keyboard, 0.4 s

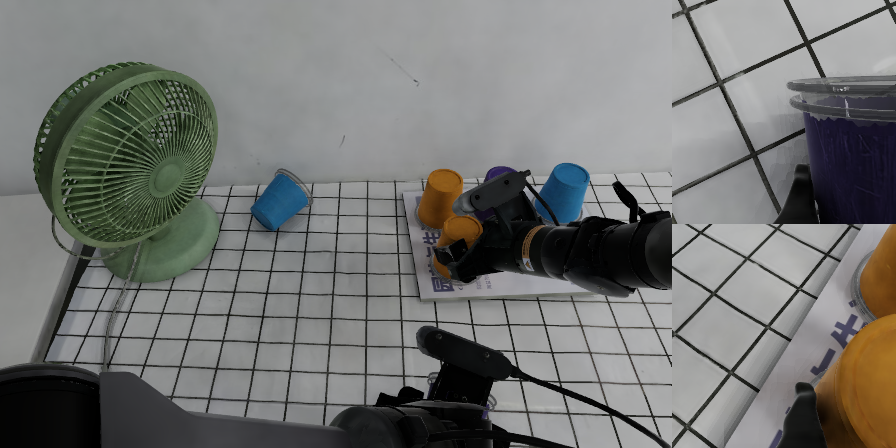R 157 526 432, -40 66 63, 84 0 54, 60. L 106 553 193, 19 91 38, 89 0 -46, 60. Camera 584, -2 74 67, 100 3 0

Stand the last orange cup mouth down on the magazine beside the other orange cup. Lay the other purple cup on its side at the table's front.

R> d1 x18 L> x18
